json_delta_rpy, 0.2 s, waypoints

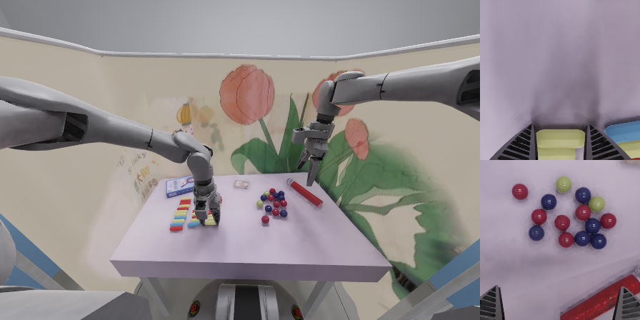R 431 -245 205, 0 8 -100, 100 0 0, 119. L 317 165 18, 6 0 -100, -4 100 0, 51. Base. Camera -122 25 578, 88 2 -48, 3 -100 1

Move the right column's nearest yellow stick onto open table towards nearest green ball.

{"right": {"position": {"x": 0.2, "y": 0.1, "z": 0.1}}, "left": {"position": {"x": 0.6, "y": 0.7, "z": 1.5}, "rotation": {"roll": 0.0, "pitch": 0.0, "yaw": 0.1}, "grip": 0.37}, "base": {"forward": -0.2, "left": 0.1, "turn_left": 0.0}}
